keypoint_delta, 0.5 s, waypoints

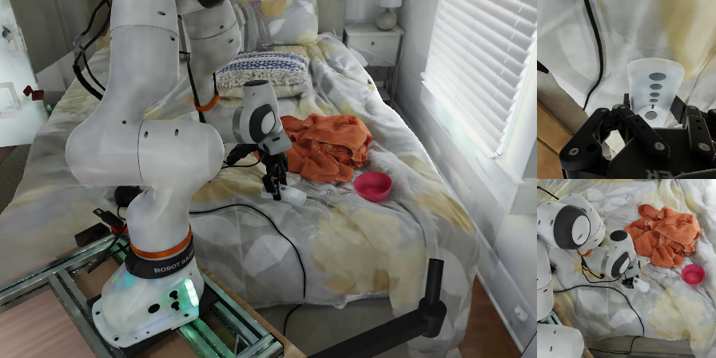R 37 759 1086, 20 98 -2, 35 -5 93, 57. Camera 825, 0 55 84, 100 0 0

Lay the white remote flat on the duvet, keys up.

R484511500517497541487501467
